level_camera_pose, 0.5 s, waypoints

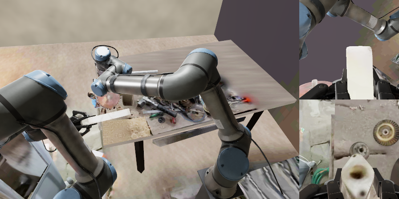R -269 800 869, -14 96 26, 96 7 28, 45. L -269 734 566, 97 -16 16, 23 65 -72, 33. Camera 953, 0 72 69, 100 0 0
R433700467486596526596507528045 L433683391597484516523565428033

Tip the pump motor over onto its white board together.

R438690452475578558595508531005 L438702375599490512514589456000
